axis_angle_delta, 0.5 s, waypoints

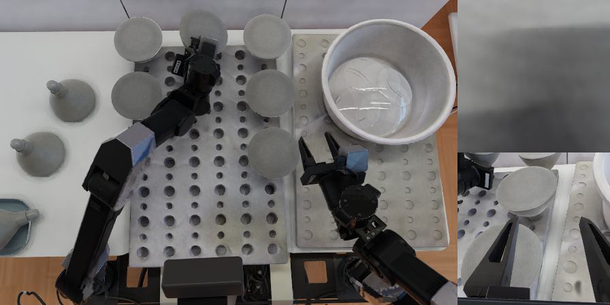R 285 -192 189, 93 24 -29, 19 -96 -20, 56. L 554 64 68, 92 7 -40, -9 -93 -37, 32. Camera 126 -9 868, 20 -1 -98, -2 -100 1

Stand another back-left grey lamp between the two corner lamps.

right position: 0.0 0.0 0.0; rotation: 0.80 -0.60 -0.04 0.1; gripper: 5.7
left position: 0.0 -0.5 -1.4; rotation: 0.78 0.62 -0.12 1.1; gripper: 0.0
